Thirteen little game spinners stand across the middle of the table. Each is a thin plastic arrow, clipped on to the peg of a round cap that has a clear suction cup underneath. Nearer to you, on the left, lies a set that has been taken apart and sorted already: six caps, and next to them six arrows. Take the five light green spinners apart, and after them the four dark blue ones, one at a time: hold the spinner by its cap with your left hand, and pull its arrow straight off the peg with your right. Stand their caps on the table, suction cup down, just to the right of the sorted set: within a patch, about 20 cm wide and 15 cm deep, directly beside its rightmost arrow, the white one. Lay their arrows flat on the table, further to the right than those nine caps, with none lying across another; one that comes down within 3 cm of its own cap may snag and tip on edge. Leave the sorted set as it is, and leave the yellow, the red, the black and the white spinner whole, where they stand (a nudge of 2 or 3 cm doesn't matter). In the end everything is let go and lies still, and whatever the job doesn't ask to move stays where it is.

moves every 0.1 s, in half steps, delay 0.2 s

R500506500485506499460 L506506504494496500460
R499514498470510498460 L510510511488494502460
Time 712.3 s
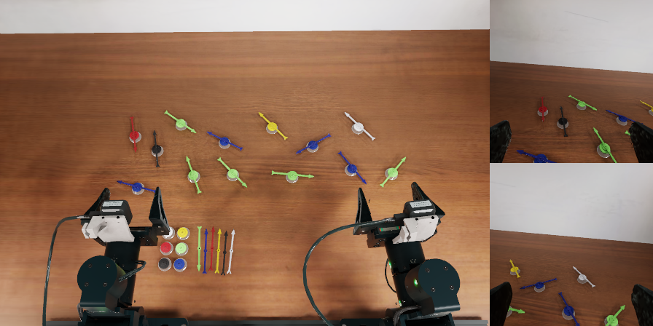C567 R562678312488506599599496512093 L447682312501510599600492499093

R503506497463516498460 L510514518484488502469
R509478497470522500470 L505506520484482502486
R514476497472524504482 L504496522488480502494
R515482499470526504500 L503484527492476501500
R513484502470526506500 L506484530492476501500
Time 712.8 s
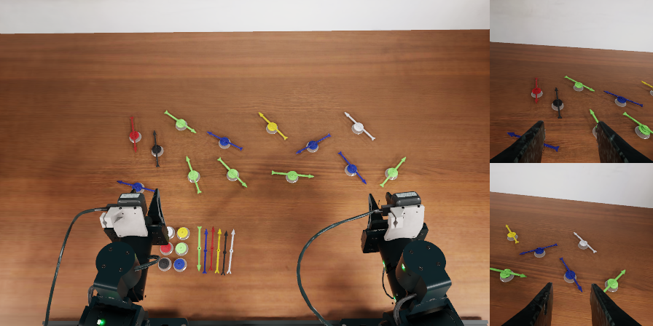C567 R561687310494538592599494508025 L452691314500526597600495501040

R507486502469526509500 L508488533491476499500
R505488502470526511500 L508488535493476498500
R501490504470526511500 L513488538492478496500
R498492507470524512500 L518488538494478496500
R494494508471522514500 L520486540495478493500
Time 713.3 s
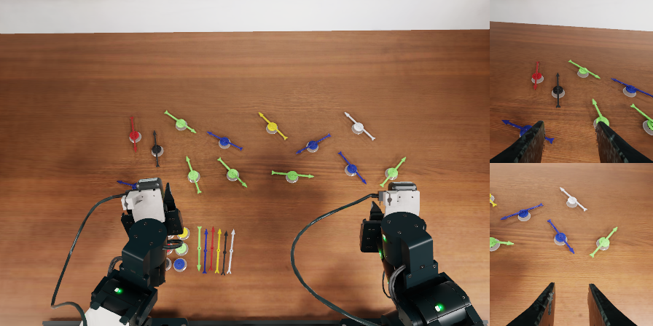C567 R563692307507566575600494496025 L456696319490540591599499511040

R493496509471522514500 L521486541495480493500
R490498508470522517500 L523490541495480491500
R488500508471522519500 L525492542493480492500
R489502510471522519500 L527496541493482492500
R489504510469522519500 L529496541493482492500
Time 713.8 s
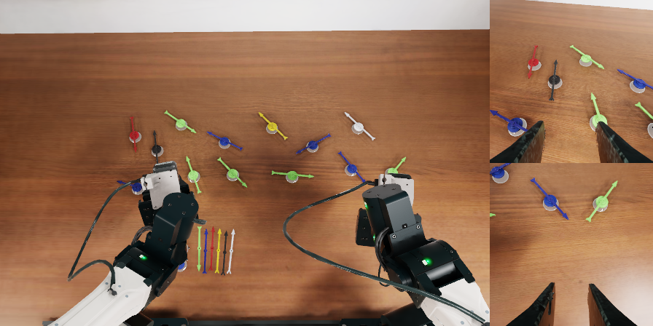C567 R563698305513585551599493486025 L460701324482551584598502520040

R487506511467520520500 L531498540493482492500
R485504512469520521500 L531498540493482492500
R483504512470520523500 L529498541495482491500
R485504512468520524500 L528498539495482491500
R484506514468520524500 L528498537493482492500
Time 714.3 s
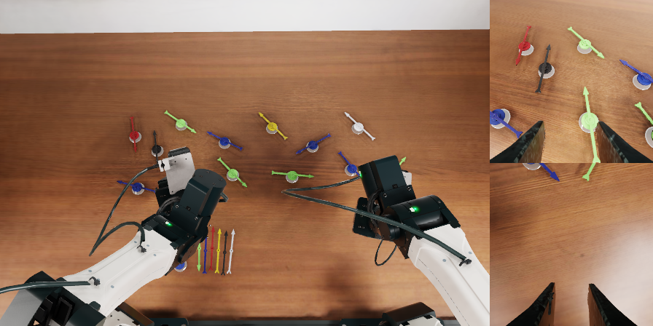C567 R563703303511597521597494475025 L465706330475562574596504529040

R484506514468518524500 L527498535499486492500
R484506514468518524500 L527498535506490492500
R484500516476516521500 L519502525509494495500
R486496520485512518500 L516502520509498497500
R486492522492510513500 L512500515508498499500
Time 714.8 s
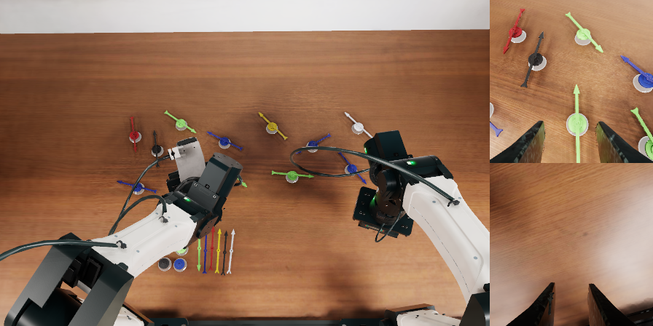C567 R562707301502600492593496465025 L468711333472568568594503535040

R490494520494508513500 L506506506
R491494518493508511500 L503512503
R493494517493508511500 L501514502
R492494520497506510500 L497514499
R495492521500504506500 L497510499
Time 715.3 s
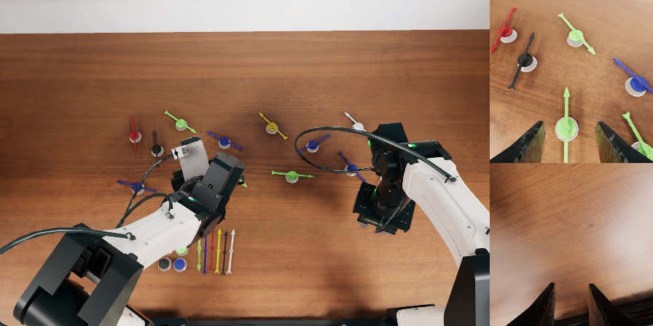C567 R561708301495598483592498461025 L470712335473566570594500535040

R494490519
R497490520
R497490520503502503500
R498494513
R498498507
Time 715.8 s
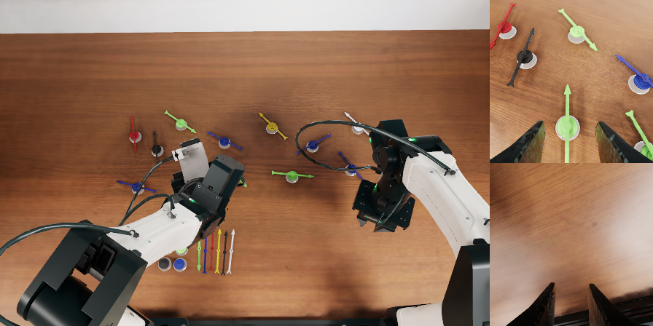C567 R560708303493598483591499459025 L470713334473566570594501535040

hold
hold
hold
hold
hold
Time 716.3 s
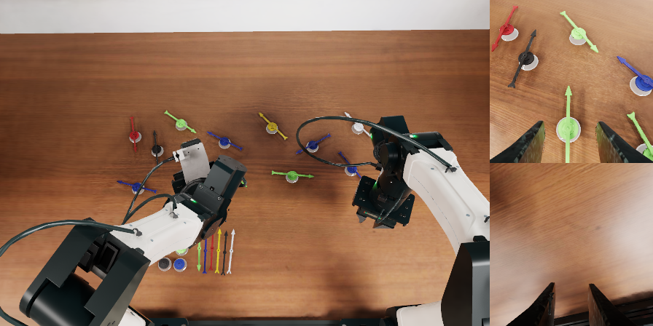C567 R560707304492598483591500459025 L469713335471565570593502536040

L498518505
L493532509
L487542507
L487540505
L487526505
L491522503
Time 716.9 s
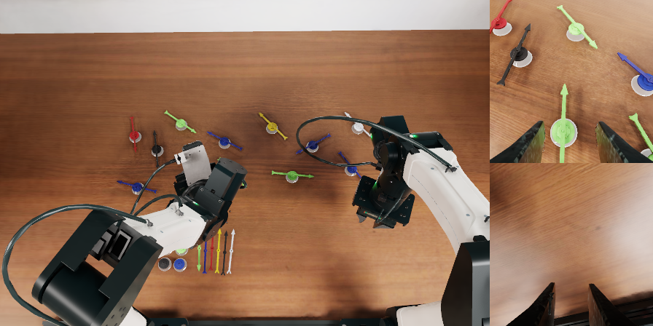C567 R560707304492598483591500459025 L469718336472564572593500537040

L494518502
L496522501
L496522499
L496522499
L496522501
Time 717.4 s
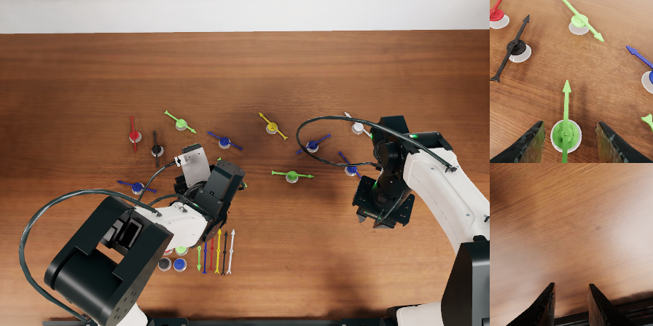C567 R560707304492598483591500459025 L469722336471564571593501537040

L496516501
L496510501
L496506501
L497504503
L496504501
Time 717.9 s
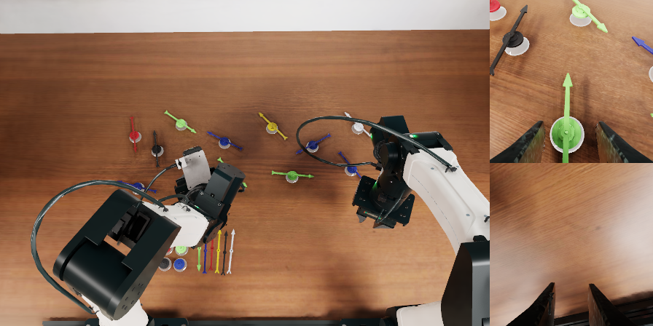C567 R560707304492598483591500459025 L469724336471564571593501537040

L496504501
L498504501
hold
hold
hold
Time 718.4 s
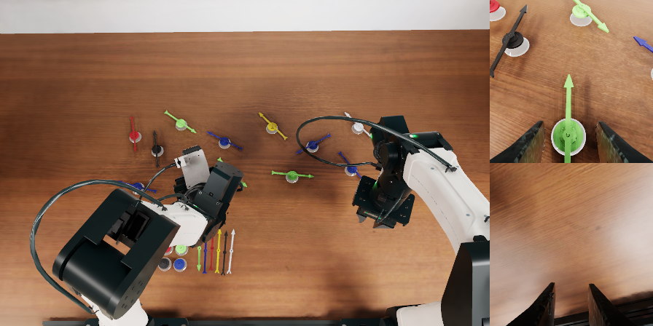C567 R560707304492598483591500459025 L468725336472565571593502536040

hold
hold
L497500499502500499460
L496500499502500499460
L496500499500500500477
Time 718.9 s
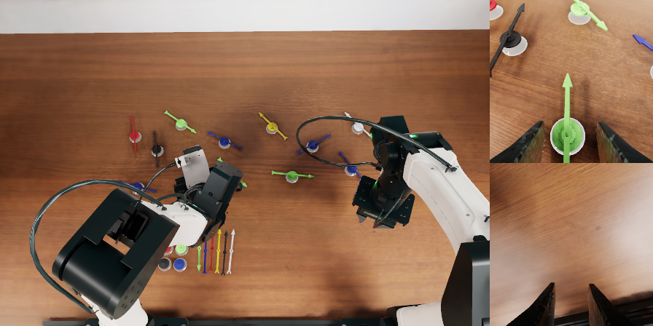C567 R560707304492598483591500459025 L468725336472565571594501535024

L498498501500500500477
L501498502502500499477
hold
R496492501499506503500 L501474502
R493484505497512503500 L501454502
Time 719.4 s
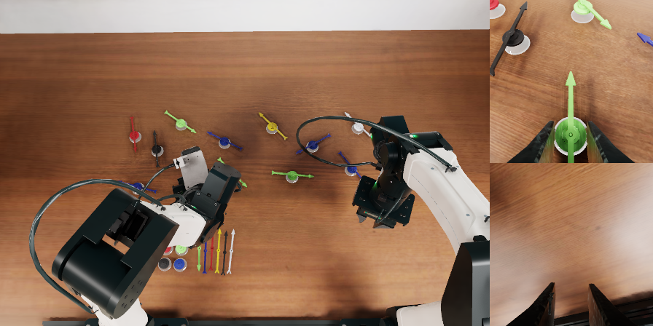C567 R560707304492598483591500459025 L468725336472565571594502535024

R484482514495516504500 L517440500503516497490
R473484520495520504500 L536432506508530493490
R460490525494520506500 L556446495507544495490
R452492527494522506500 L570464482502550499490
R439494530494520506500 L582476473500552500490
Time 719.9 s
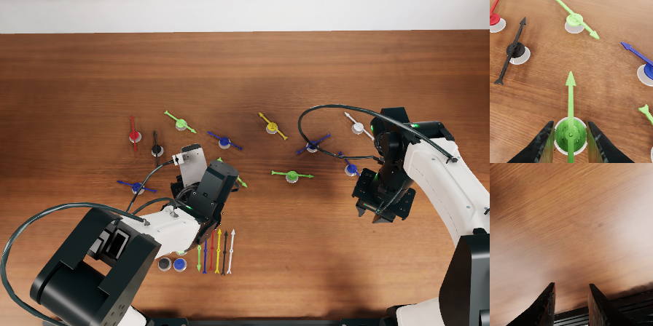C567 R559704307490598481587499451025 L470718335480565573597501526024

R433496532494520506500 L596476471502556499490
R430498531492522507500 L598478470503556497490
R430500531492522507500 L597478468501554497490
R428502530492522507500 L596480466501554497490
R427504528492522507500 L598480466503554497490
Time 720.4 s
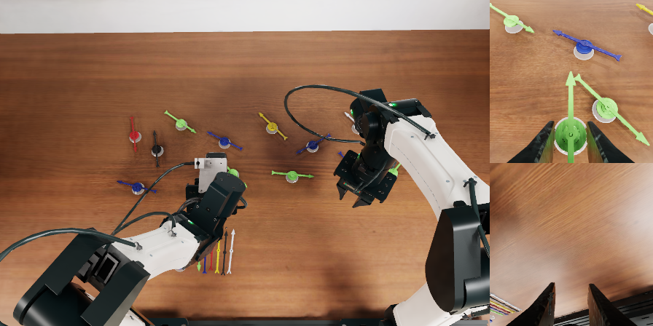C567 R548703315485597479581500441025 L485716329504566575600502493024

R428504525492522507500 L598480466503556497490
R430506523490522508500 L597482464503556497490
R433506519492522507500 L594482465502556495490
R435506514492522507500 L592484466502556495490
R439504509492520507500 L584486468501556497490
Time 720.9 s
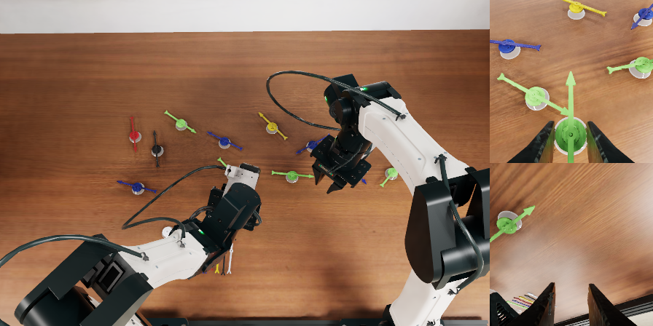C567 R537705322479595478573501432025 L501715323528567569592501461024

R445504507492520507500 L579486472501556497490
R458504502494516506500 L564484482502544495490
R461502497496510506500 L561476487504544492490
R462502494499504504500 L561474491504546492490
R465502496 L553474494504538492490
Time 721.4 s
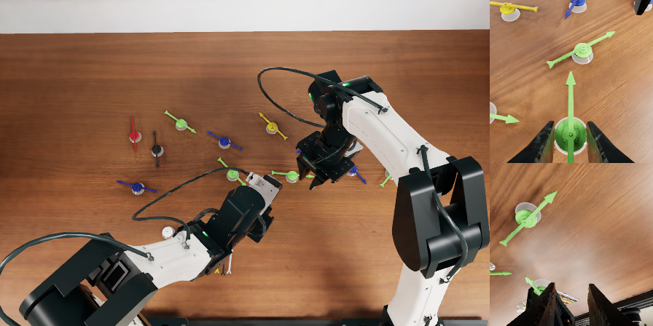C567 R530705324474594476565499424025 L510716317546568557577501437024

R473502497 L540468501504526492490
R480504498 L529464503504516494490
R483504500 L524458507504510494490
R483504500 L523450511506506492490
R482504498 L524442513507504489490
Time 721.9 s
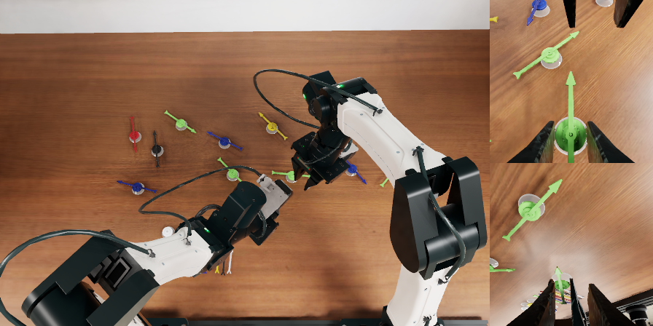C567 R528705323474593476564499424025 L514717314553570548567500426024

R486502496 L522438515509502488490
R492502496 L522444515509502488490
L522452515507502489490
L520456514507502491490
L519458512507502491490
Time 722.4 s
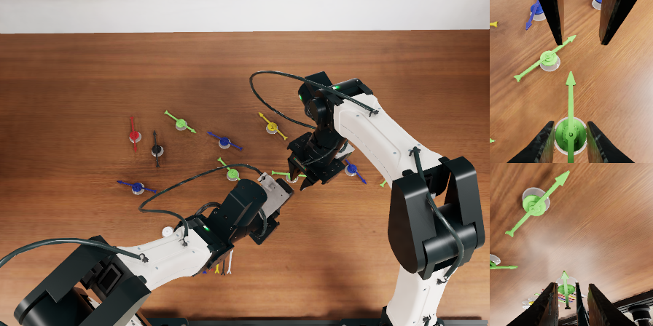C567 R526705323472593477565500424025 L514714314554569548566500425024

L519458512507502491490
L519458512507502491490
L517464511506502492490
L510480505502502495490
L504494501
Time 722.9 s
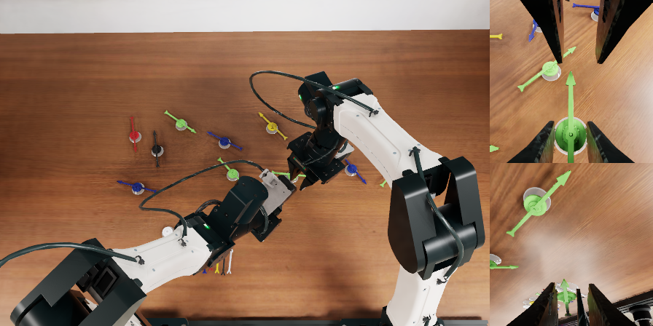C567 R526705323472593477565500424025 L516709316556566550566500425024

L502500499
hold
hold
R491504493498500501500
R483506487496500501500
R479506482
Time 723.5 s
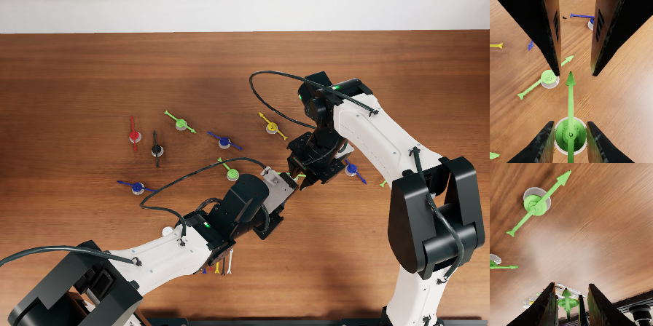C567 R525705323472593477565501424025 L517708316557566549565500424024

R483506483494502502500
R486506486494502502500
R487504488
R486506486
R489506487
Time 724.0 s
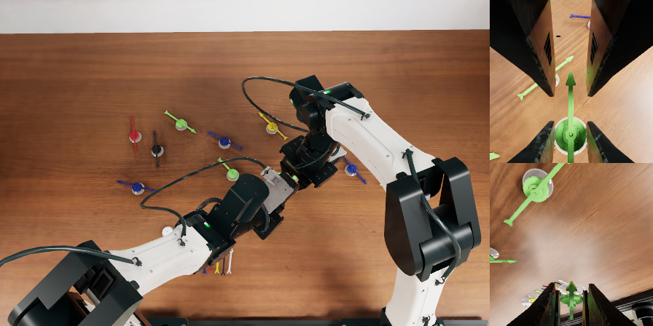C567 R521706321471593476565501424025 L517708316557566549565500424024

R492504488494502502500
R492502490
R495504491
R497504492
R502504493
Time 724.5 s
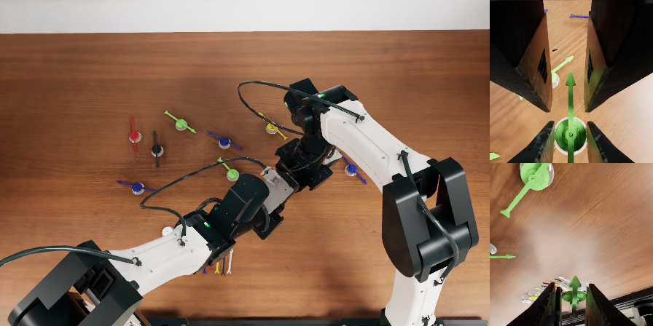C567 R519706320470592475565500424025 L517708316557566549565500424024

R502502495
R502502495
hold
hold
hold
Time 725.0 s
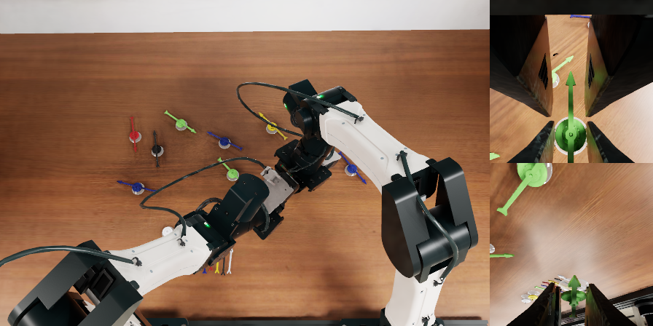C567 R519707319470592474565500424025 L517708316557566549565500424024

hold
hold
R502500499500500500475
R500500500500500500475
R501500502500500500494
hold
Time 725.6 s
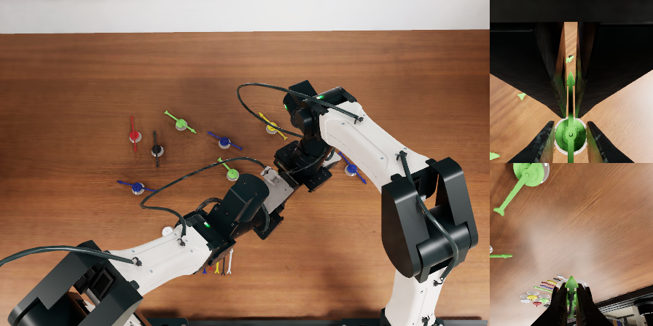C567 R519707319470592474565500424003 L517708316557566549565500424024

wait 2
R501494502
R501488502
R499482504
R499476504
R498474505
R496470508
R496468508
R496470506 L497504499
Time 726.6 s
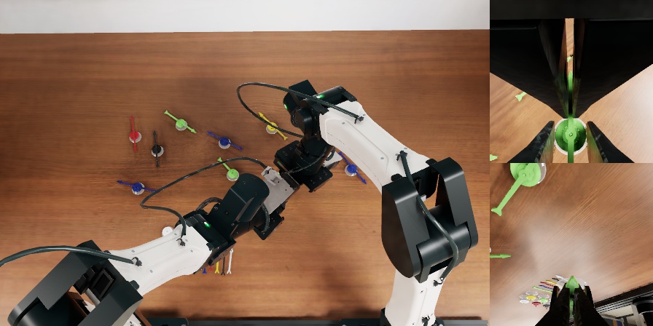C567 R520706319471592473565498424003 L517708316558565548565499424024

R496474506 L497504499
R494478508 L497504499
R495478510505500502498 L497504499
R495480510507500502498 L497502499
R496480512507500502498 L499504496
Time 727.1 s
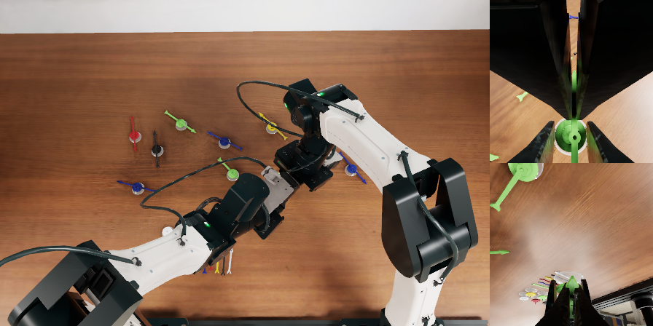C567 R519705318471591472565497424003 L517708316557565549565500424024

R497482510507498502498 L499502498
R498484507 L499502496
R499488503
R501490502 L499502498
R501492502
